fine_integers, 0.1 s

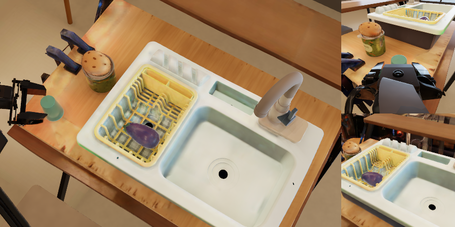R 248 245 19, 51 -80 -32, -85 -53 0, 50. Camera 52 -165 790, 36 20 -91, 48 -87 0
24762,24522,1872,19085,-10542,13697,4982

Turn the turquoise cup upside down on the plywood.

23473,26196,4143,19298,-10550,13556,5072
